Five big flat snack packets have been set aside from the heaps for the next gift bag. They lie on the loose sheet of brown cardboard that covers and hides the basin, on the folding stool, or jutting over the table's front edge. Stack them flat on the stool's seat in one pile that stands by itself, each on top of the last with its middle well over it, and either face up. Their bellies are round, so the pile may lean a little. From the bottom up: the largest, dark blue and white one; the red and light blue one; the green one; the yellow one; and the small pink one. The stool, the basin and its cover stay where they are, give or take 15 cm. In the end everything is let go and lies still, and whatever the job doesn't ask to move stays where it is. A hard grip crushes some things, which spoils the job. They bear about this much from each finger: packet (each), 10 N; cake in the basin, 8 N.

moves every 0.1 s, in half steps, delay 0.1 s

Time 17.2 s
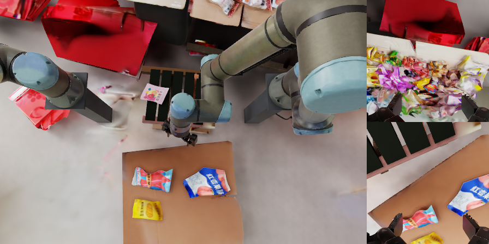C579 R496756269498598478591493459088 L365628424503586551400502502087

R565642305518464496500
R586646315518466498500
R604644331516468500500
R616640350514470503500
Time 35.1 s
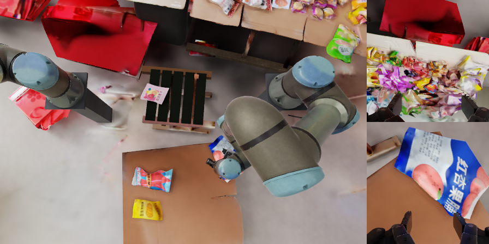C579 R542796249500600501588500452064 L365628424503586551400502502087

R528518497514466497500
R536524498518456496500
R542526500521446494500
R546528501525436493500
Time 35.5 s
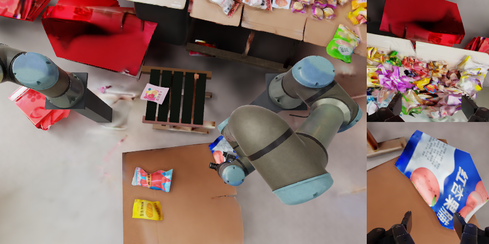C579 R548800248501599512597502477064 L365628424503586551400502502087

R550528501527430491500
R554528501531422489500
R555524503535416487500
R555522503539410484500
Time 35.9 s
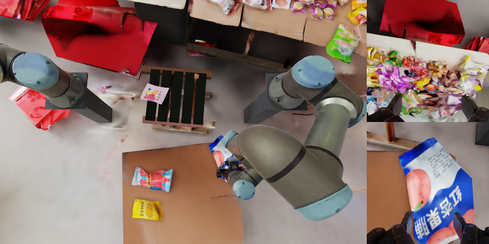C579 R558804249497595530597495525064 L365628424503586551400502502087

R553518503541408484500
R550514501542406482500
R548508501544404482500
R546504497546404479500
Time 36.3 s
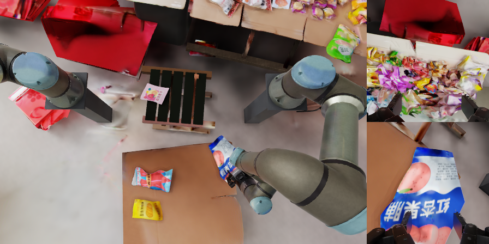C579 R567806249483585549565472571064 L365628424503586551400502502087

R544500494548406481500
R541496488550410481500
R541494486553414483500
R538492482553418483500
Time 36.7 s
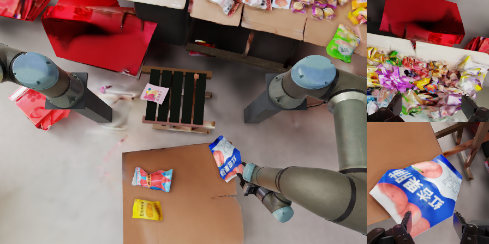C579 R575805247460571558513442580064 L365628424503586551400502502087

R536490480551424485500
R536490476549430485500
R534490477545436490500
R532490477541444492500
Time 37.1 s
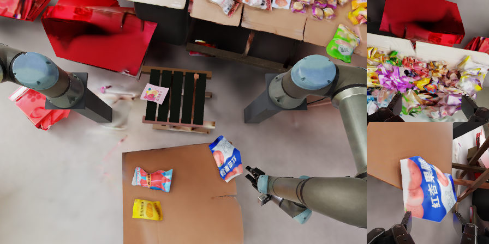C579 R581803243439558555474421555064 L365628424503586551400502502087

R526490479536454494500
R522494482530464495500
R517496488522474496500
R511500493514484497500
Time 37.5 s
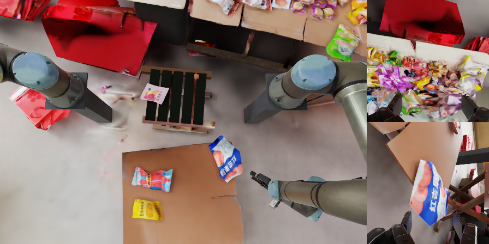C579 R586802240428550548460413530064 L365628424503586551400502502087

R506500497506494499500
hold
hold
hold
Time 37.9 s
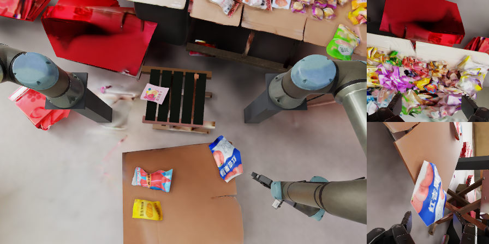C579 R587801239427549548459413527064 L365628424503586551400502502087

hold
L508504503500502500500
L531514513496508500500
L569530525494516501500
L610546533488526501500
L646562534486534501500
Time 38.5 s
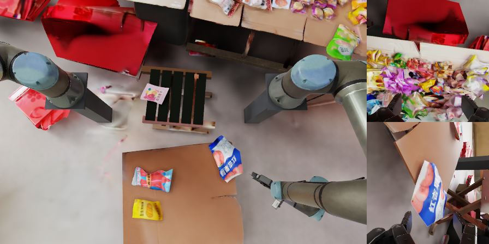C579 R587802239427549548459413527064 L376632428507587548401502511087

L677578527482540504500
L706590510482546506500
L726600486481550508500
L739610454481554508500
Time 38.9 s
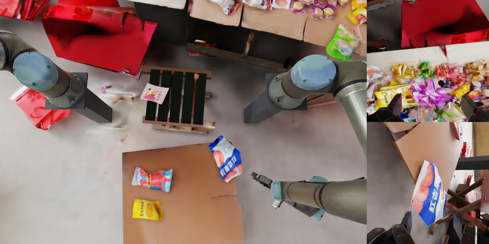C579 R587802239427549548459413527064 L412648430516593534408502538087

L741620422479556510500
L736626388481558514500
L721628360482558518500
L699628334484556518500
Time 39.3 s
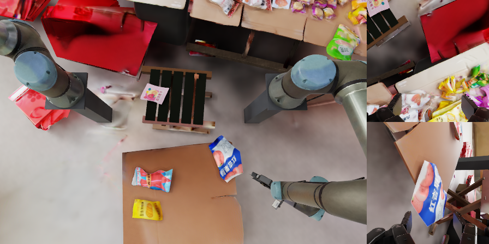C579 R587802239427549548459413527064 L450667415518597518424502565087

L669626317486554517500
L638620310488552517500
L608612310492548519500
L579600321494542517500
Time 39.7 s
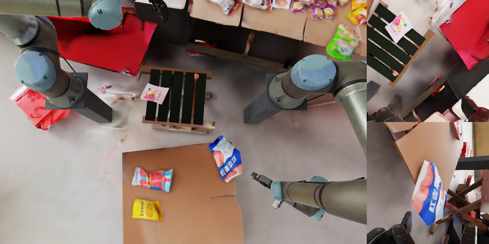C579 R587802239427549548459413527064 L483692378509599504454501589087

L553588340496536517500
L533572368495530513500
L518554402497522510500
L508534439499514506500
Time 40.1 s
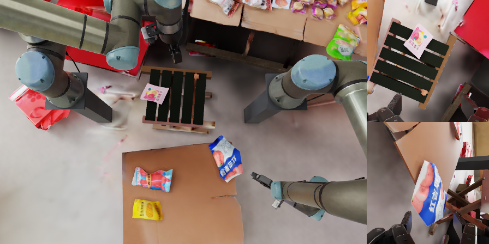C579 R587802239427549548459413527064 L491706352501600500473500596087

L501516474500506504500
L499504494
hold
hold
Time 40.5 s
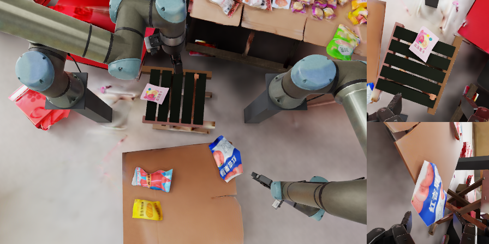C579 R587802239427549548459413527064 L491708349500600500475500597087

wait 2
L507506489
L529522463500504500500
L559548422500508498500
L583576379500512498500
L592604336500514500500
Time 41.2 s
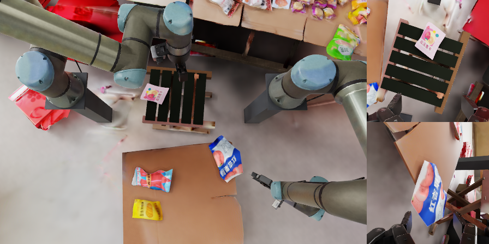C579 R587802239427549548459413527064 L499715337500600500479500598087

L589630300500516500500
L572656268500518500500
L543678249500520500500
L518620335500514502500
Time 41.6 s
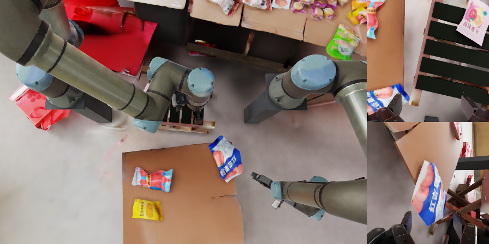C579 R587802239427549548459413527064 L513742297500600500490500600087

L496626334500514500500
L474648314500514500500
L472632336500512500500
L454630360500512500500
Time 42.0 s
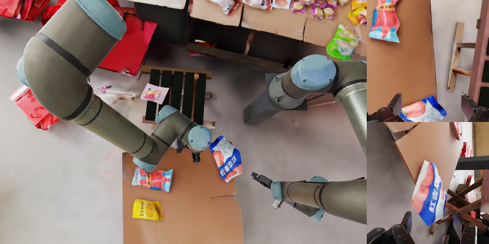C579 R587802239427549548459413527064 L510768264500600500499500600087

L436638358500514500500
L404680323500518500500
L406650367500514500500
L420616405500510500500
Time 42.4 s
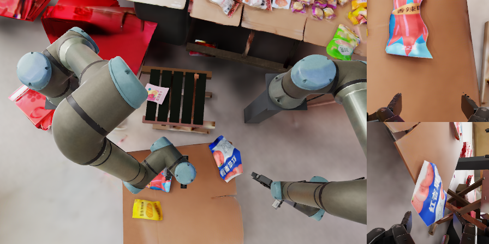C579 R587802239427549548459413527064 L496794239500600500508500600087

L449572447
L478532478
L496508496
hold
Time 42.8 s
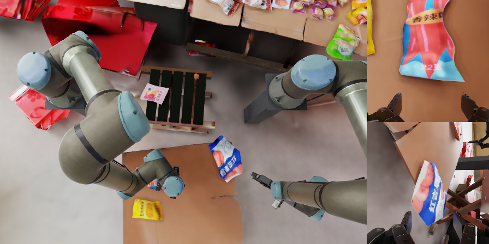C579 R587802239427549548459413527064 L490802232500600500510500599087

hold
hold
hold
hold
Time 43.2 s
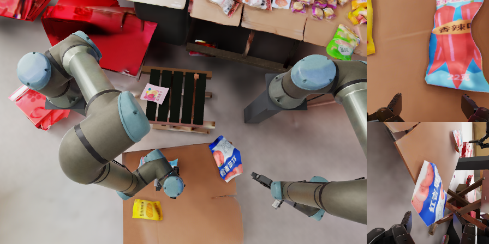C579 R587802239427549548459413527064 L490802232500600500510500599087

hold
L505502510500502500478
L510502521500502500478
L515504529500504500479
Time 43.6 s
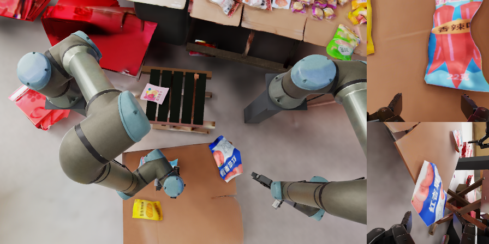C579 R587802239427549548459413527064 L491803233500600500511500599069

L513504531
L511504525
L511504527
L511504527500502500500
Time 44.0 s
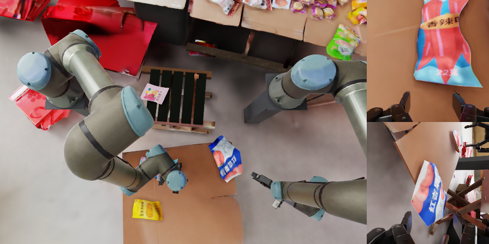C579 R587802239427549548459413527064 L493803238500600500512500599065

L513504531
L511504531500504500500
L511502527
L506514516
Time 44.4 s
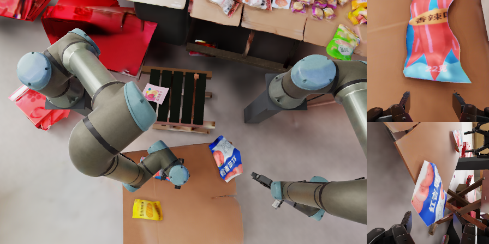C579 R587802239427549548459413527064 L496804243500600500514500599065

L501524506
L500534500
L500532500
L500532500
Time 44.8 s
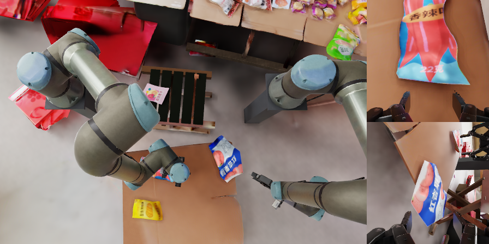C579 R587802239427549548459413527064 L496809244500600500514500599065

L500532500
L500532500
L500528500
L498522500
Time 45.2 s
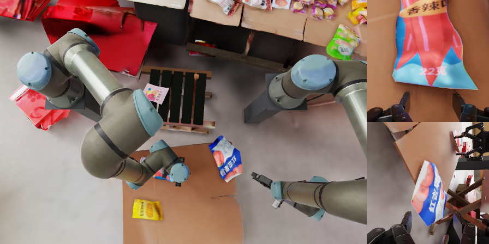C579 R587802239427549548459413527064 L496815244500600500514500599065

L496520500
L488514501
L482508502
L472502501
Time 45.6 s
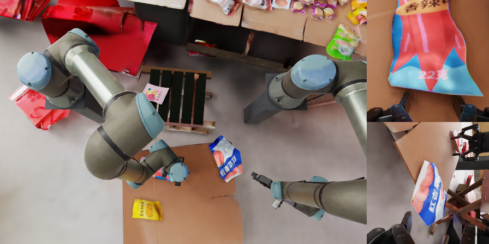C579 R587802239427549548459413527064 L494817244500600500514500599065

L468500501
L466498501
L470496499
L470496497
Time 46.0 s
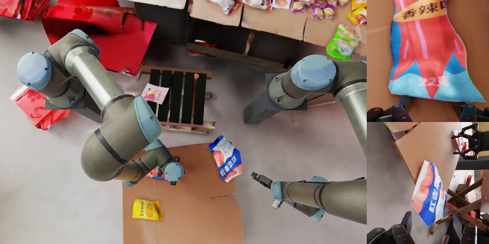C579 R587802239427549548459413527064 L488818245500600500514500599065

L470496497
L468496499
L480496498
L478496498
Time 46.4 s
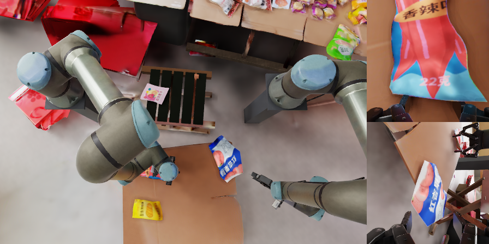C579 R587802239427549548459413527064 L483818245500600500514500599065

L476496498
L466496499
L480496496
L480496496
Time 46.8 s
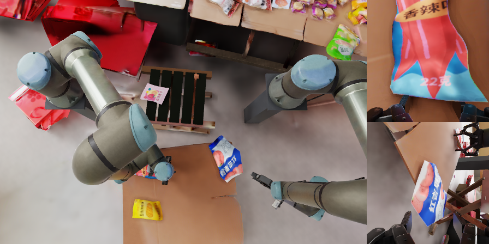C579 R587802239427549548459413527064 L478818246500600500514500599065

L476496498
L466496499
L478496498
L480496496
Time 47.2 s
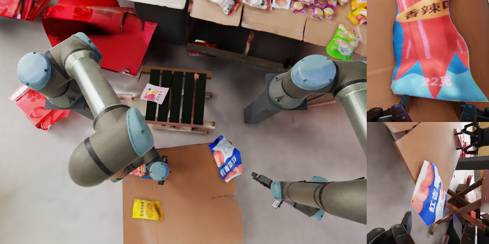C579 R587802239427549548459413527064 L474818246500600500514500599065

L476496496
L468496497
L478496498
L478496498
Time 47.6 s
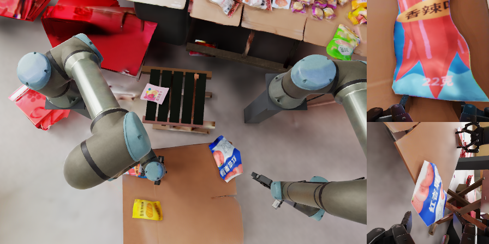C579 R587802239427549548459413527064 L469818246500600500514500599065

L476496498
L468496499
L478496498
L476498498
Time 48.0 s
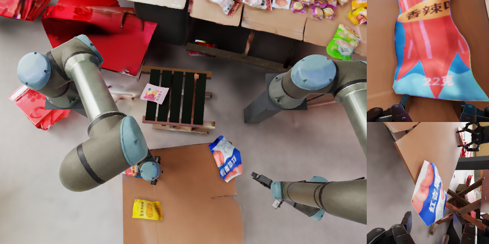C579 R587802239427549548459413527064 L464817246500600500514500599065

L474498499
L466498501
L476500502
L476500502
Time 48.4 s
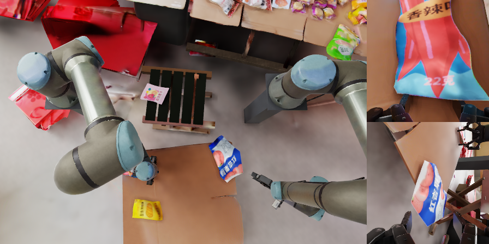C579 R587802239427549548459413527064 L460817246500600500514500599065

L474500501
L470500501
L480500502
L486500501
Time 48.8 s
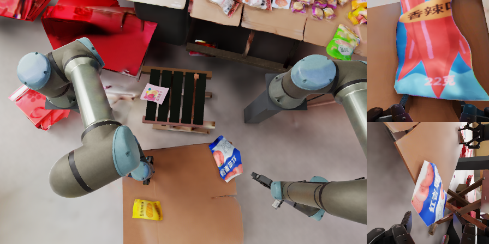C579 R587802239427549548459413527064 L456817246500600500514500599065

L496496502
L504492500
L510480501
L510470497
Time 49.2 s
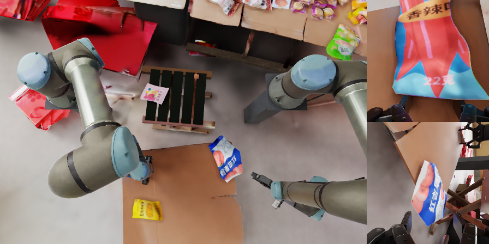C579 R587802239427549548459413527064 L456816246500600500514500599065

L510464497
L508468499
L506468499
L502466500
